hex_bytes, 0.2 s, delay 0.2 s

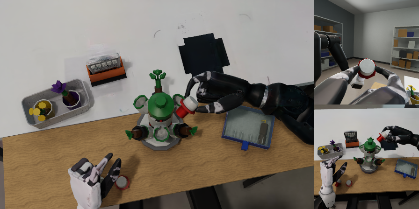R 74 682 257, -78 -20 -59, -59 -5 81, 29, tips 1 93 168, 0 141 179, -12 94 122, -29 102 125, -46 105 121. L -93 757 151, 63 -15 77, -28 -96 4, 38, tips -3 102 158, -3 163 162, 11 110 106, 31 106 108, 49 108 108. Camera 1005, 0 94 35, 100 0 0

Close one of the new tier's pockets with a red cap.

8518D88507FD9907EDFFF80080080080080080080080080080080080080080080080A8CC94380984A94E856800800800800800800800800800800800800800800800
